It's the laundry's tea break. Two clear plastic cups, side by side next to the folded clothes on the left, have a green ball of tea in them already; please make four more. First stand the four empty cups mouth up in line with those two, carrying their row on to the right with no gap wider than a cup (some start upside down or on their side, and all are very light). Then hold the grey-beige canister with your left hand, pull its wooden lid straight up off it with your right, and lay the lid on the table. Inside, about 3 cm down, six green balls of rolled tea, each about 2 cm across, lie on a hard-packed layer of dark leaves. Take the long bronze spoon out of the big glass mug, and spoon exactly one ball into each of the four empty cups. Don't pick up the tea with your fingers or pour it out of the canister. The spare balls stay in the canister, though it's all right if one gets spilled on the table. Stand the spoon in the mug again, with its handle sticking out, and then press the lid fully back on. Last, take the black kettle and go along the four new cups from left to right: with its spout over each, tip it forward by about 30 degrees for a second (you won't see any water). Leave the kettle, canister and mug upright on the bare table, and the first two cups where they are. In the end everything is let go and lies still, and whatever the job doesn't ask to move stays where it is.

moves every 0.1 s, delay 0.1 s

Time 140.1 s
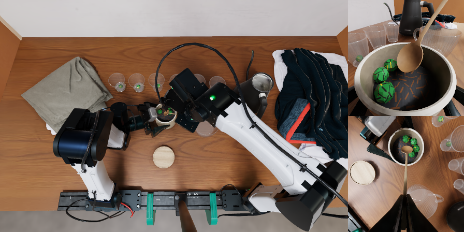C571 R510651301480596520550492586007 L494682313592521533534500406088

R501502497
R501502497
R501502497
R501502497
R501501497
R501501498
R501501498
R501501498
R501501498
R501501498
R501501498
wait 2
R500509499501499501495
R499517499502499502495
R499521500503500504495
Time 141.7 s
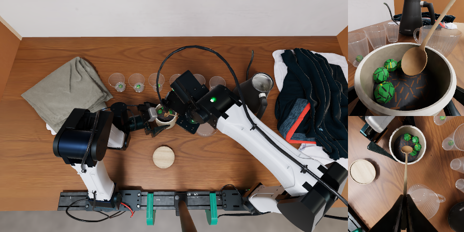C571 R511653300480596520550493586007 L494682313592521533534500406088

R500521499503500504495
R500515499502500504495
R499509501501500503495
R496510502501501504495
R495512504502502506495
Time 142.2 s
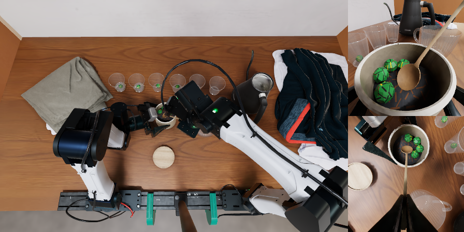C571 R510659300474593525550491586007 L494682313592521533534500406088

R495512503503502507495
R495512503502502507495
R494511503501502506495
R494509503501502506495
R496509501501502505495
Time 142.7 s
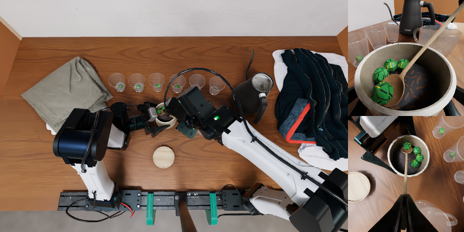C571 R507662301464588531551491586007 L494682313592521533534500406088

R498508500501502505495
R498508500500502505495
R498507501500501505495
R498507500500501505495
R499507500501501506495
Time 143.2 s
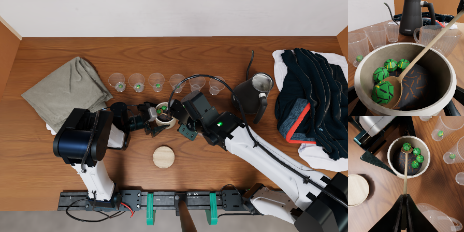C571 R508664301460585534552491585007 L494682313592521533534500406088

R500507499502501507495
R501507498503501509495
R502506498504501511495
R503505498505501513495
R504503498505501513495
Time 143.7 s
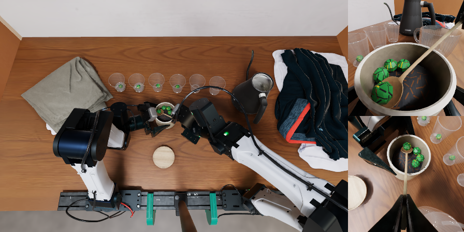C571 R509667300452578540553490584007 L494682313592521534534500406088

R504502497505501513495
R505502495503501510495
R506502494501501508495
R508501494501501506495
R509500495502500506495
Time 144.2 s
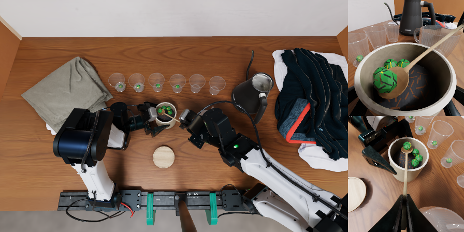C571 R512668298442567545555491583007 L494682313592521534534500406088

R508497496503500507495
R506494497504500508495
R502481500503500507495
R499471503502501507495
R501466509502501505495
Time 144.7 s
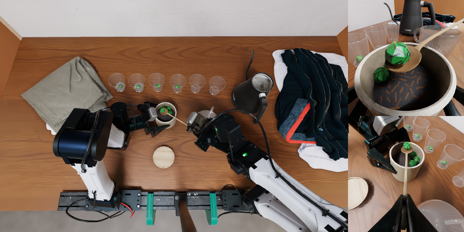C571 R516665296436560549556492583007 L494682313592521534534500406088

R502460516504501505495
R513471529503501503495
R523486537501501501495
R529498542499501499495
R529502540
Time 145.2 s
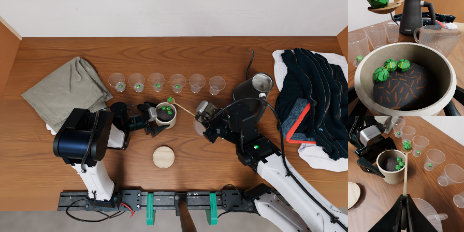C571 R523659305438559552560493579007 L494682313592521533534500406088

R529499541500498500495
R529498541501497500495
R528499541501497499495
R529500540501497499495
R527500537501498499495
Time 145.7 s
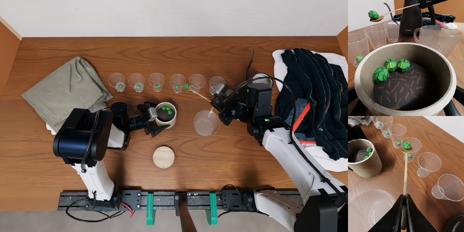C571 R538662320441562552563495577007 L494682313592521533534500406088

R526500535
R519499527
R514498521502498500495
R506497514
R502496511
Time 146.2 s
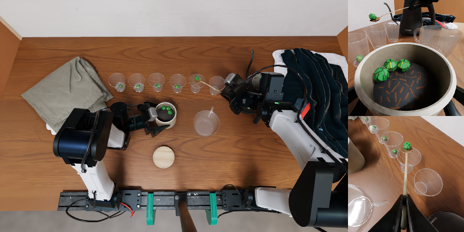C571 R548664330443563552564494577007 L494682313592521534534500406088

R500497509
R500497508
R500497508
R501498506
R501499505
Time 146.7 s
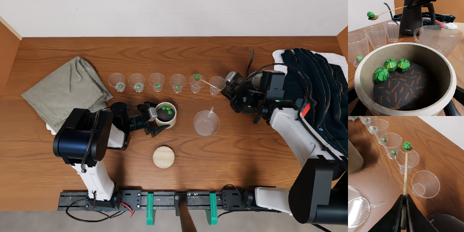C571 R548663331442562552563493578007 L494682313592521533534500406088

R501499505
R500499505
R500499505
R500499505
R500499505
R500499505
R500499504
R500499502
hold
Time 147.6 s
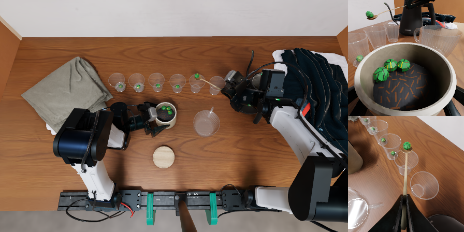C571 R548663332442562552563493578007 L494682313592521533534500406088

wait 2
R499500501497500497495
R496501502495500494495
R495500505492500488495
R495500506488501483495
R494499507484503486495
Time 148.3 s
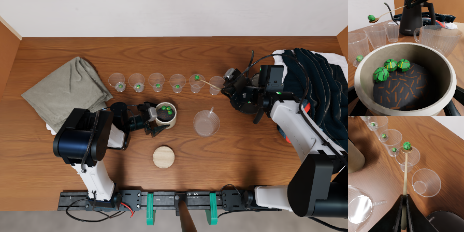C571 R547663331445570545563499578007 L494682313592521534534500406088

R496499509482507490495
R497500508480510495495
R496501506478511498495
R497500505478514505495
R497499505478517511495
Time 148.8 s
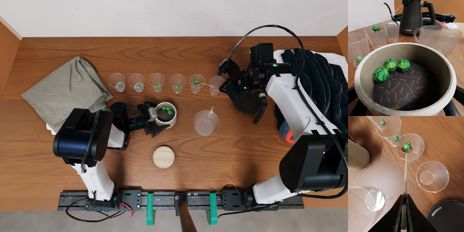C571 R546661333453585524568517571007 L494682313592521533534500406088

R496498502477519515495
R495497501477520516495
R495497501477520516495
R494497501478519516495
R495497501482516513495
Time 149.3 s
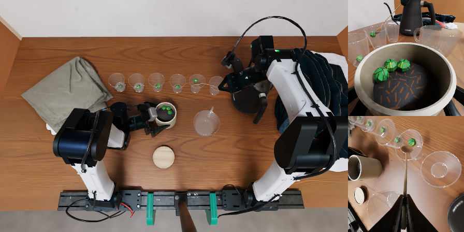C571 R545661334444582510576547544007 L494682313592521534534500406088

R496497501486512510495
R496496500492507507495
R496496501496504504495
R499489500502501500495
R502482499507498497495
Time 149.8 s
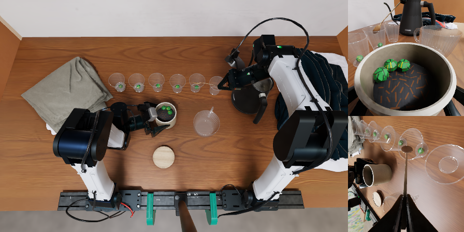C571 R544659334437578506576559528007 L494682313592521534534500406088

R500482496512493493495
R498481493517488490495
R496476491521485487495
R494477488523483485495
R479484477515489484495
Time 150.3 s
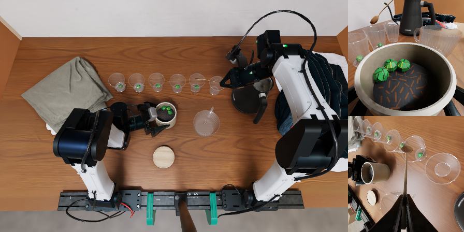C571 R545653334442580513576548543007 L494682313592521534534500406088

R468490466507497483495
R459494458501504483495
R460495457499509483495
R462490459499513484495
R463486462500515484495
